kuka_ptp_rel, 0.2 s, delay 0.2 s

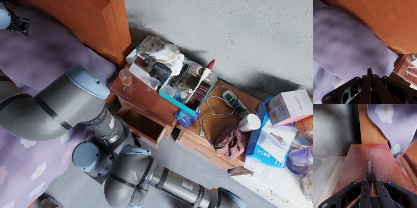R joints 8 -171 -108 -85 -48 93, 235 283 -271, 56 83 -5, 3 4 100, 13. L joints -10 -92 -85 -85 80 43, 272 806 362, 20 11 -97, 58 -81 3, 0. Camera 65 1 1072, 31 20 -93, 54 -84 0

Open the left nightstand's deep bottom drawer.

R: PTP_REL {A1 1.89, A2 -0.05, A3 -0.24, A4 0.12, A5 1.89, A6 0.23}
R: GRIP(0.2)
L: GRIP(0.0)
